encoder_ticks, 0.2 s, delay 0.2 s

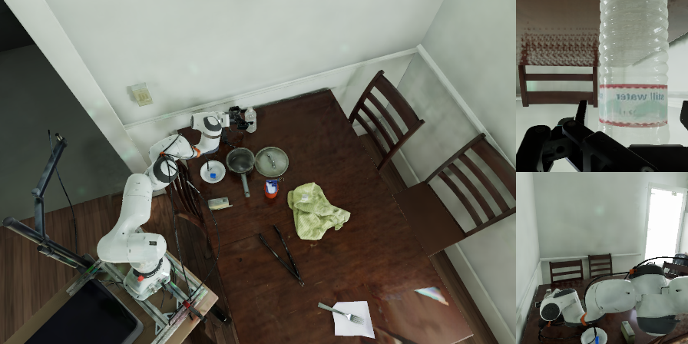R joints 42 84 -53 -52 -32 157 105, 902 187 121, 82 -42 -38, 46 89 -1, 89. Camera 60 -588 1692, 34 29 -89, 64 -76 0
2524,3000,1447,1452,1683,3835,3237,89

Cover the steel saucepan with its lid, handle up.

2675,2763,1445,1063,1558,4038,3131,88
